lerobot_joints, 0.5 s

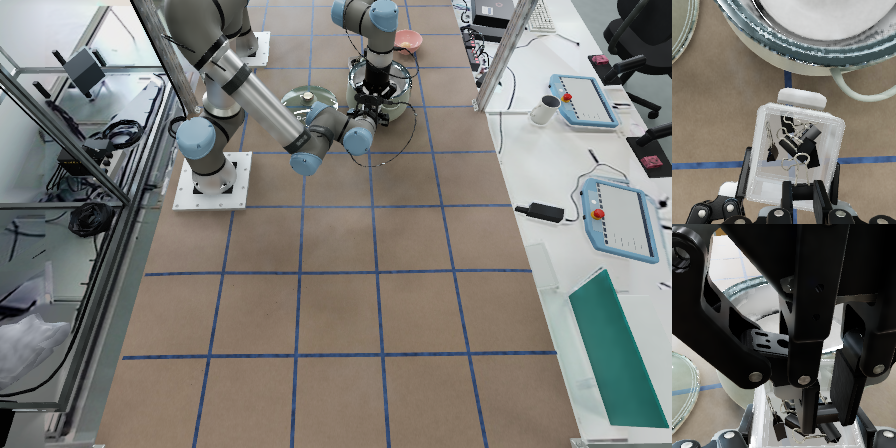R joints 68 -75 121 -120 -28 -109, 549 -188 148, 20 87 -46, 97 -22 0, 64. L joints -127 -133 -51 -84 90 -124, 556 -201 183, 0 0 -100, 100 -5 0, 18. Camera 429 -1113 1015, 0 48 -88, 100 0 0
{"right_j1.pos": 68.5, "right_j2.pos": -75.1, "right_j3.pos": 121.1, "right_j4.pos": -119.9, "right_j5.pos": -27.8, "right_j6.pos": -108.7, "right_grip.pos": 73, "left_j1.pos": -126.5, "left_j2.pos": -133.5, "left_j3.pos": -51.1, "left_j4.pos": -84.4, "left_j5.pos": 90.4, "left_j6.pos": -124.3, "left_grip.pos": 21}

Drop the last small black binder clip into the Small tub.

{"right_j1.pos": 68.5, "right_j2.pos": -75.1, "right_j3.pos": 121.1, "right_j4.pos": -119.9, "right_j5.pos": -27.8, "right_j6.pos": -108.7, "right_grip.pos": 27, "left_j1.pos": -126.6, "left_j2.pos": -133.7, "left_j3.pos": -50.9, "left_j4.pos": -84.6, "left_j5.pos": 90.4, "left_j6.pos": -124.3, "left_grip.pos": 38}
